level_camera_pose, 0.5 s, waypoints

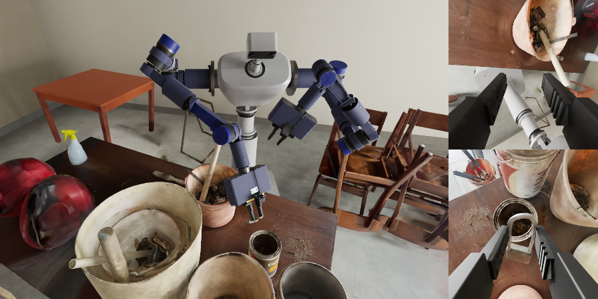R 106 624 535, 27 85 -45, -83 -4 -56, 25. L 194 496 794, -47 88 10, -85 -48 19, 34. Base. Camera 862, 0 56 83, 100 0 0
R526656384527585455417496444025 L549624449453588510415452519034 B500500500

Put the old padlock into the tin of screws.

R537665373529583453415500448000 L548624449 B500500501
